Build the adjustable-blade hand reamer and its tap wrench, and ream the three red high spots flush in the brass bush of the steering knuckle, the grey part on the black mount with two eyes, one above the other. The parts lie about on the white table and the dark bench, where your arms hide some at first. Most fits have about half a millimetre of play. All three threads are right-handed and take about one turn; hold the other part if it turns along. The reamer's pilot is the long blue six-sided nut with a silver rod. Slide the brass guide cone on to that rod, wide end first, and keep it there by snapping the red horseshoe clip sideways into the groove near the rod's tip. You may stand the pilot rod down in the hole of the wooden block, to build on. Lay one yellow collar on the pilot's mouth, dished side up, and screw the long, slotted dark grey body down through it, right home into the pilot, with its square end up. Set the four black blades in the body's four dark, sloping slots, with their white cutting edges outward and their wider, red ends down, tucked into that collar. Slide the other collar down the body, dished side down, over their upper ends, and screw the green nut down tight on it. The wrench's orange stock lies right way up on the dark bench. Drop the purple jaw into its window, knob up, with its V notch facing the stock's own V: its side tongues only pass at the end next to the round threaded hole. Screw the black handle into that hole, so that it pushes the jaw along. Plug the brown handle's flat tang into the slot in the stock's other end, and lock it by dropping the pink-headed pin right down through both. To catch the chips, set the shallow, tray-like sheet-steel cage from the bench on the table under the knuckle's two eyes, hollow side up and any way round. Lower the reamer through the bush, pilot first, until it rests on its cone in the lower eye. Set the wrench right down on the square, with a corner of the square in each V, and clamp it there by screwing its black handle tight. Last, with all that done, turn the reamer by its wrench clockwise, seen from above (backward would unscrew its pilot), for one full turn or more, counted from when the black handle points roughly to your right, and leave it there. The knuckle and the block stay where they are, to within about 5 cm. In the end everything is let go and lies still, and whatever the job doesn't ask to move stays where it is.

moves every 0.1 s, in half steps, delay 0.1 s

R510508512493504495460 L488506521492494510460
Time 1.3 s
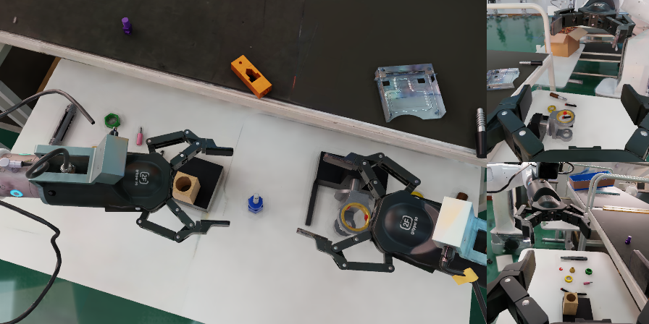C568 R521619288408508539538488592095e610626202 L504626289599512499498504400095e384622245

R521518525484506491460 L475512539485490519460
R526520532481510487460 L468516555484486523460
R529520533483510487460 L464520558480484526471
R531520535483510485469 L462520558479482526483
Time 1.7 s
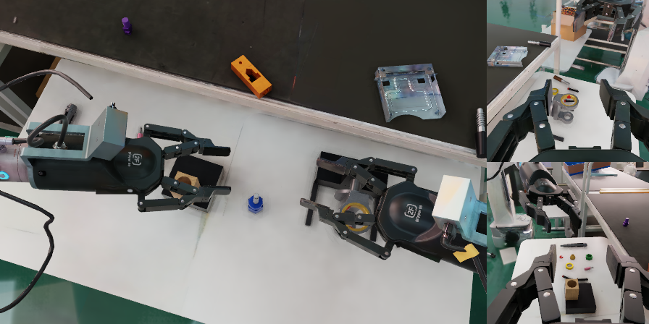C568 R525622293411518542542496591047e612621204 L499628298597525504506492400049e383616248

R531522535481512485482e513454516 L462518558480480526492
R529518535483512487495e513454514 L462518556482478526500e497442517
R531518537483512487500 L462518558482478524500e501442518
R534518538481514487500 L462518560482476524500
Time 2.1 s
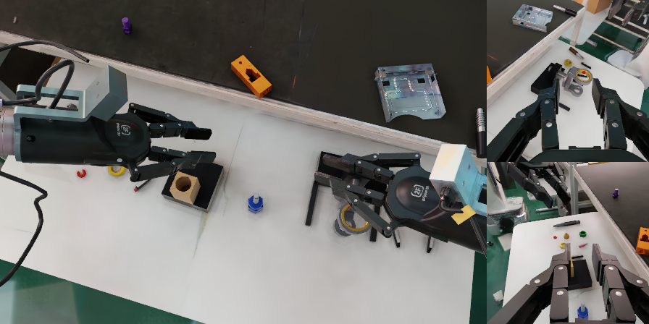C568 R531628300417533545549506587023e614613208 L492633310589543513523479405037e384605253

R532520539481516487500 L464518558482476524500
R532522539483516485500 L464516556484474521500
R532522539483516485500 L464518556484474521500
R530520539483516487500 L464518556486474521500
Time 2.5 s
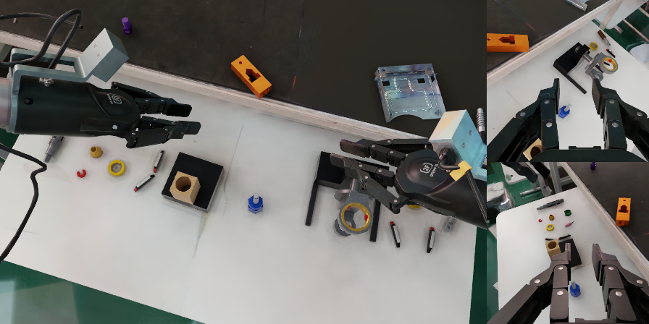C568 R538633307426547548560513579023e614606213 L484637322578559521545472415037e387595258

R530522539483516487500 L464518558488472521500e522446518
R527522538485516487500 L462518558488470521500e521446514
R527520536488516488500e494460523 L463516562489468518500
R527520536488516488500e494460522 L463516562491468518500
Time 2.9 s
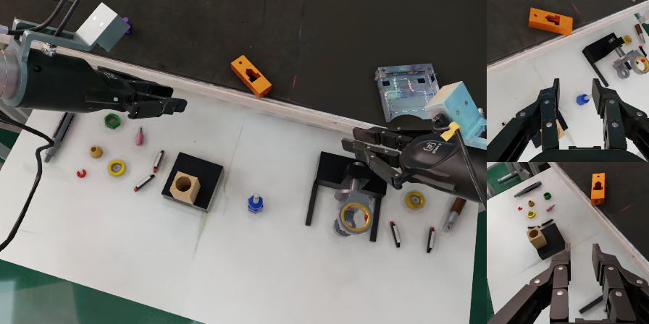C568 R544639315437560550571517568023e612600219 L476642334562573529566471431037e392585262

R530516541488518488500 L461516560492468520500
R529516543490520488500 L463514562495468517500
R530524541490520488500 L462516560495468517500
R517512523495510493500 L476510537498482511500e522470506
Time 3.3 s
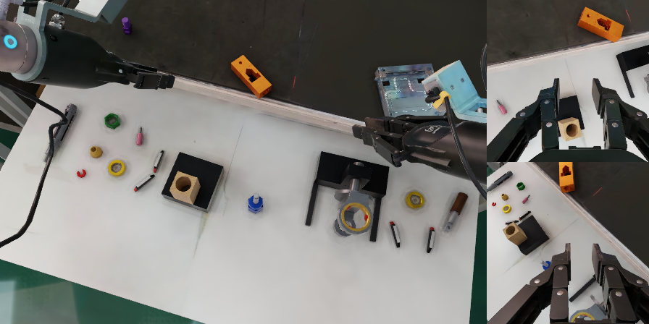C568 R551644323450570552581517555023e610594224 L468646347544581538584477451037e399579267

R517512525495512493500 L480508536500482510500e519472505
R527522536490520490500 L467514551500470512500
R517516527494512491500 L479508539502480510500
R515512528496512491500 L477508541504480509500
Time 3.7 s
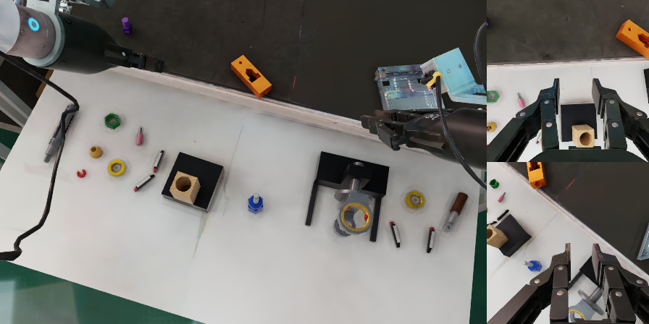C568 R556647328460575553588515545023e607590229 L462649356531585543593484466037e405574269

R529522535492520489500e482474524 L466512555504470509500
R519516527496512491500e485478517 L477510541503482507500
R518510529499512492500 L475510539504482509500
R527518534498518490500 L465516553506472511500
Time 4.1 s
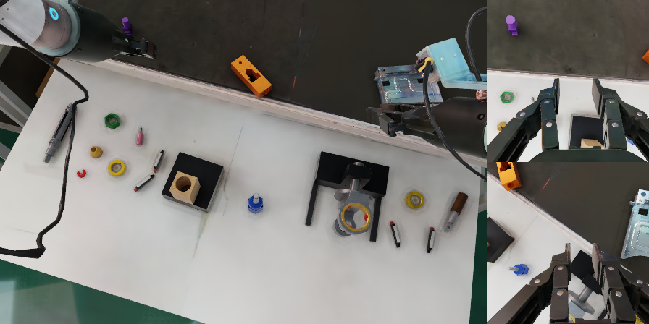C568 R561651334471579553593511534023e604587233 L457651365518585549598490482037e411573272

R517516527499512492500 L476512543506480509500
R515514526499510492500 L475512541507480507500
R524518532499516492500 L465514553511472506500
R520516529500514492500 L472516546510480508500
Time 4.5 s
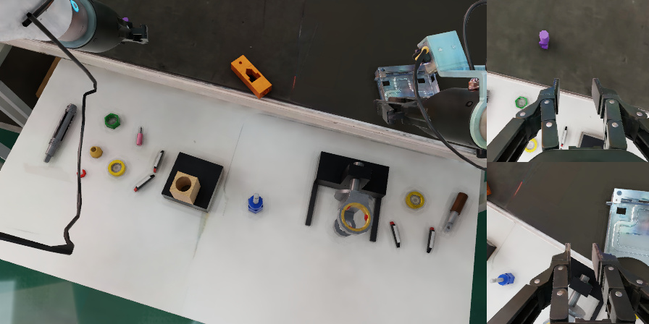C568 R566655340481582554597507523023e600586237 L450654375504583555600495500037e417573275

R512512522501510494500 L477512539509486506500
R512512518499508494500 L476510537509486504500
R511512516499508496500 L478510533509488504500
R508510513499506496500 L485506527507490503500
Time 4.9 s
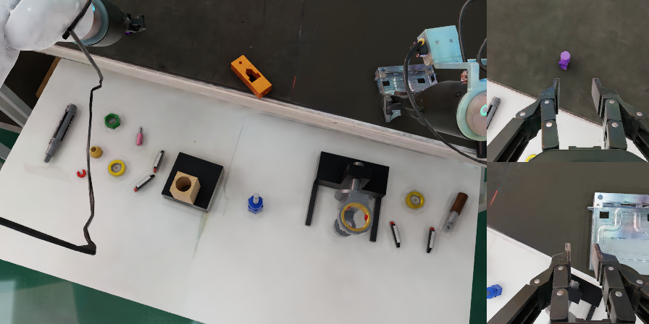C568 R569658344489582556599503515023e597586240 L444656383494580560599499512037e422576277

R506508511499504496500 L488506523505492503500
R503506507 L493504516504494501500
R503504507502502500500 L494504511504496501500
R505506507502504498500 L494502511504496501500
